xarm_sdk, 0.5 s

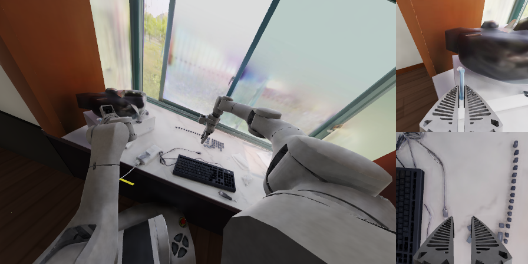R 555 -482 89, 0 5 -100, 89 -46 -2, 44. L 657 125 161, 76 30 -58, 37 -93 0, 13. Base. Head -29 44. Camera 51 -3 653, 63 -51 -59, -40 -86 31
right.set_servo_cartesian([555.0, -481.5, 88.6, -178.6, -2.7, 62.7])
right.set_gripper_position(313)
left.set_servo_cartesian([657.3, 124.7, 161.3, -179.8, -54.7, 21.2])
left.set_gripper_position(89)
base.move(0.0, 0.0, 0.0)
head.move(-29.4, 43.9)

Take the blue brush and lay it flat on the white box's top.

right.set_servo_cartesian([558.1, -519.3, 70.7, -182.4, 6.4, 84.9])
right.set_gripper_position(284)
left.set_servo_cartesian([664.0, 124.8, 157.9, -180.1, -54.8, 21.4])
left.set_gripper_position(57)
base.move(-0.1, 0.0, 0.0)
head.move(-29.4, 43.7)
